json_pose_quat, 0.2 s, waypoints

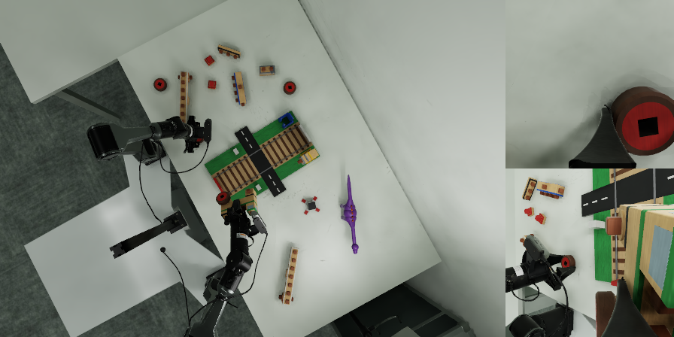R 215 -57 189, 31 66 -69, 4 -73 -68, 31. L 186 264 15, 14 -8 -99, -51 -86 0, 51. Camera 294 -5 1331, 2 4 -100, 88 -47 0
{"right": {"position": [0.215, -0.057, 0.189], "rotation": [0.364, -0.918, 0.038, -0.151], "gripper": 0.031}, "left": {"position": [0.186, 0.264, 0.015], "rotation": [0.021, 0.962, -0.261, 0.078], "gripper": 0.051}}

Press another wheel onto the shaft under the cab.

{"right": {"rotation": [0.364, -0.918, 0.039, -0.151], "gripper": 0.000}, "left": {"position": [0.186, 0.263, 0.018], "rotation": [0.021, 0.961, -0.265, 0.078], "gripper": 0.011}}
